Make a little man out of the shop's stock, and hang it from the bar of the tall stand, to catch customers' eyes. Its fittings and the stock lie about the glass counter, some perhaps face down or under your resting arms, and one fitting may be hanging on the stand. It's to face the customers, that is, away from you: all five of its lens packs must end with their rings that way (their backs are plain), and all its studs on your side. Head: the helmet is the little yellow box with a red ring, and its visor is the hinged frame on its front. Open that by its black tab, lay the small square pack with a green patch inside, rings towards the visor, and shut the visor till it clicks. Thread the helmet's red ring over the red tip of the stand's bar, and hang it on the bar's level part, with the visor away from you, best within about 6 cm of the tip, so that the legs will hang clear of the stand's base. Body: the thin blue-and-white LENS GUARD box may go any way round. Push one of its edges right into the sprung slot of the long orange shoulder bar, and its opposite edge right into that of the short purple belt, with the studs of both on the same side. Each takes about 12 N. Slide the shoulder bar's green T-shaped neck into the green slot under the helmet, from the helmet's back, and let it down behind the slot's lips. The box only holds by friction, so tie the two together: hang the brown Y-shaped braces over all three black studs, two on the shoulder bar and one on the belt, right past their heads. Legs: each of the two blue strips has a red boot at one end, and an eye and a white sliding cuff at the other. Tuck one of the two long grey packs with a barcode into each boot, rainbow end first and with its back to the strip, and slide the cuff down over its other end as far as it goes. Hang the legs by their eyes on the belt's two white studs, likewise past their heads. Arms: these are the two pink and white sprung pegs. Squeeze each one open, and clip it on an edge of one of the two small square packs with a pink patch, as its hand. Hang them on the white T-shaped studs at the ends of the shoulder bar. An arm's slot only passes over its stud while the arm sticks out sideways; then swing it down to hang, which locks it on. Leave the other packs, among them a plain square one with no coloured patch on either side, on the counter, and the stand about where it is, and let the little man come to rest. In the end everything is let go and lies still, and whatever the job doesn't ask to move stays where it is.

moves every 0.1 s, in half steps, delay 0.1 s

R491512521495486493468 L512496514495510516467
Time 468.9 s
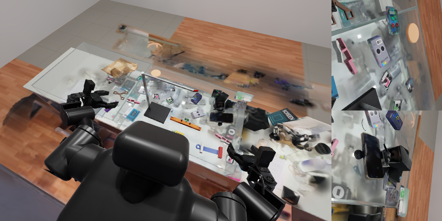C559 R596679303511556582599500486103e542671196 L420684380557560555569501428103e409675275

R479524542490474487468 L522494527489518530467
R466540572482456478473 L544488545485530544472
R455550592477444474487 L557490553482536552488e372408629
R450548598475438470500 L575496560483542553500e392384652
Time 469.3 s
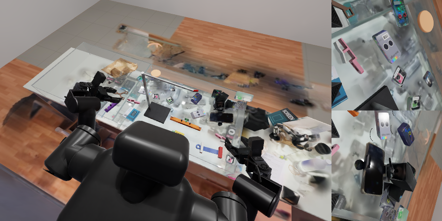C559 R590687316497564576598487516072e558667199 L429684387548579538554507416071e398666290

R453542598475438470500e653446578 L574510558484542556500
R455534595476438469500 L583520563485540547500
R458526592476438469500 L585522570488538541500
R458520589476438469500 L581532575491540534500e571436613
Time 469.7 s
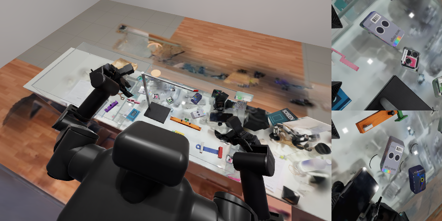C559 R579696335480579558576475560072e583657217 L445691398524596515524509403071e394649317

R460514589479438468500 L576540578495542529500e585446593
R460512586481440467500 L551552584496542528500
R458510582481440467500 L541562584497542523500
R457514576479440468500 L521558573498534519500
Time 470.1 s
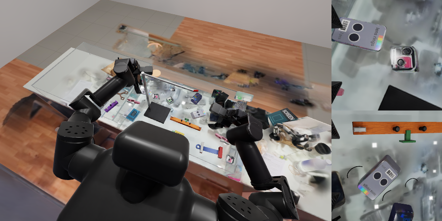C559 R570701350479592534535475590072e590647244 L455704413507600506490507401071e411640333

R462518574479440468500 L513548561499528514500
R461526569479440468500 L505522535499514507500
R463532565479442468500 L507500511
R472528552484452472500 L503496502
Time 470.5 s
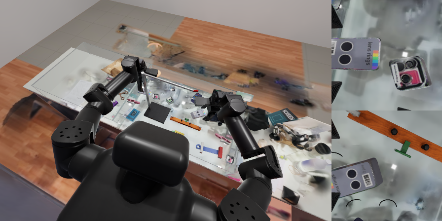C559 R561707363490599511487487598072e582640269 L457710421502600505478505403071e423636339

R479522542487464477500
R493512522492482488500
R500500510498496496500
R506498502
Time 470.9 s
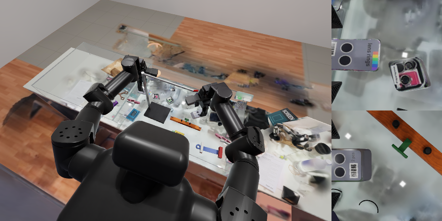C559 R558710368498600505471495595072e572634282 L457710421502600505478505403071e423636339

hold
hold
R504518501 L503518502
R506534502 L505534504
R503548500 L504546501
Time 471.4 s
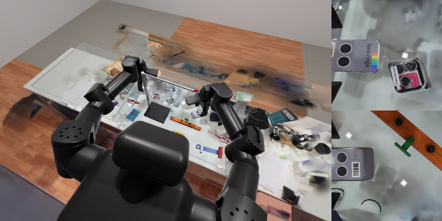C559 R559713369498600505471494596072e571634282 L457713422501600505477505403071e425636339

R501554498 L504550501
R501542498 L503538500
R500528497 L501524498
R500516500 L503512500
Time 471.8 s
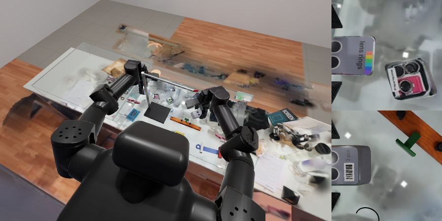C559 R559721369498600505471495596072e568636284 L457721422501600505477505403071e429637339

R500510500 L503508500
R500506500500500500493 L503504500501500498493
R500504500500500500493 L502502501501498498493
R500502500500500500486 L497504500500498500486
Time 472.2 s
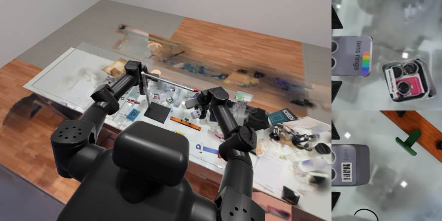C559 R559722369498600505471495596067e567636284 L458722422501600505477505403066e430637339

R498502499500500500486 L496502499500498500486
R498500499501500498486 L500500500500500500486
R500500500500500500486 L500502500500500500486
R501502498500500500486e503492502 L496502499500500500486
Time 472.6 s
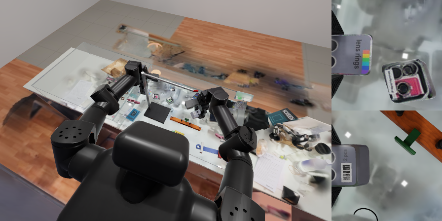C559 R559722369498600505471495596057e567636284 L458722422501600505478505403054e430637339

R501502498500500500493 L498502499500500500493
R504502498500498497493 L496502499500500500493
R504502498498500499493 L496502499500500500493
L496502499
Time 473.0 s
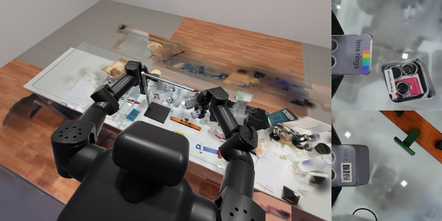C559 R559722369498600505471494596057e567635284 L458722422501600506477506403054e430637339

L496502499
L496502499
L496502499
L496502499
hold
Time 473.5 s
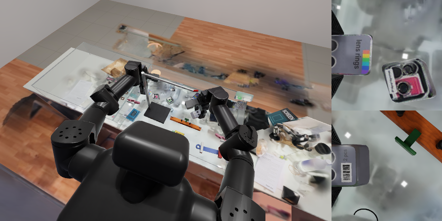C559 R559722369498600505471495596057e568635284 L458722422502600506477506403054e429637339

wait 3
R500482500 L500482500
R500462500 L500464500
R496442505507516511490 L487448507505518504490
R494432508512532520490 L470446509508536509490
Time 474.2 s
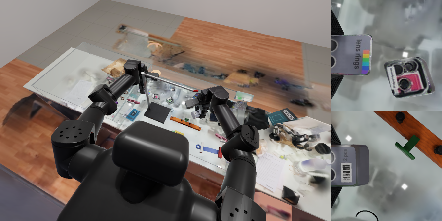C559 R559716369497600505476494597057e572636281 L457716421501600505472505404054e424636339

R498442493514548531490 L443460511510554516490
R494450482515560540490 L433472511512566520490
R505454443511558537490 L427476511511570522490
R511454409509552533490 L432474512509572520490
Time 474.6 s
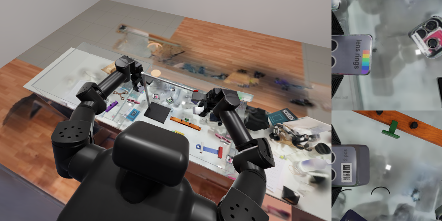C559 R559706363478596518518486597057e583641266 L446711422493599514431505428054e414633339

R524470386504536521490 L436472510507570521490
R530484376498518512490 L437472506504570521490
R534502374495506503490 L446474503502570520490
R543512376492500497490 L450474499499570520490
